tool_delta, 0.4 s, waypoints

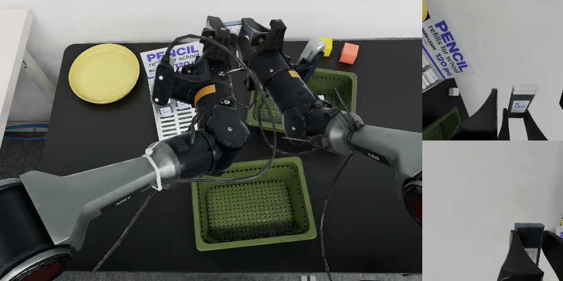R 43 552 469, -39 10 92, -29 93 -22, 31. L -25 519 419, -8 24 97, 28 -93 25, 75. Camera 847, -3 91 42, 100 4 0

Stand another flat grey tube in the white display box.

R499499500500500500490 L497502500499498500501
